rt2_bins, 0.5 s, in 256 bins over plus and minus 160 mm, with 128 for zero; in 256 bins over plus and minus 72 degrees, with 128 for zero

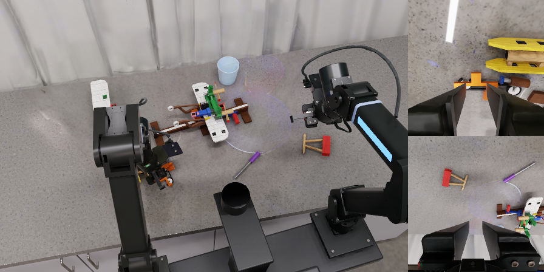R 258 -275 253, 40 -4 -91, 10 100 -1, 22. L 319 162 42, 2 -21 -98, 98 18 -2, 28. Camera -237 174 1146, 50 -14 -85, -28 -96 0

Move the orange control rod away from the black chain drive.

0 128 128 128 128 128 128 192 127 126 118 129 128 129 171
